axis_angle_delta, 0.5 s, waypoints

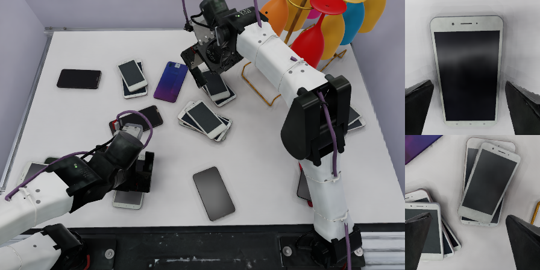R 474 -42 100, 36 29 -89, 63 -78 0, 90. L 186 182 29, 46 -5 -88, -13 -99 -1, 89. Camera -5 -6 704, 42 -1 -91, -1 -100 1

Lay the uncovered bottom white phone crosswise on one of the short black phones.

right gripper: 9.0
left position: 0.3 -0.1 -1.0; rotation: -0.45 -0.59 0.67 0.8; gripper: 9.0
